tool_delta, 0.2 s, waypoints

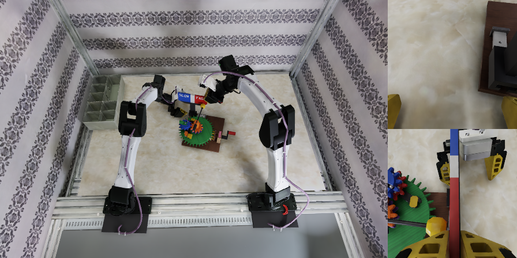R 51 779 614, -62 77 13, 20 -1 98, 8. L -51 929 680, 86 51 0, -1 1 -100, 89. Camera 957, -1 87 50, 100 1 0

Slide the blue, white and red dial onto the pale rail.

R502501513502503499492 L498500501500500498501
